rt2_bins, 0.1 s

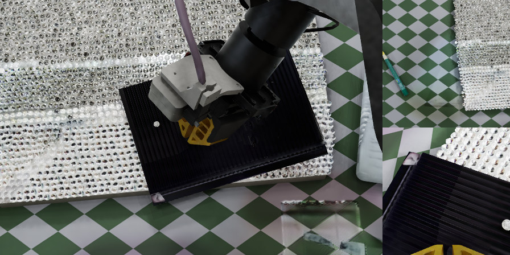R 279 13 43, -47 52 -71, 76 65 -2, 4. L 267 279 318, 46 2 -89, 2 -100 -1, 94. Camera 8 5 718, 38 1 -93, 0 -100 -1

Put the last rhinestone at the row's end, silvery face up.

0 129 128 131 128 127 127 251 128 128 128 128 128 128 0
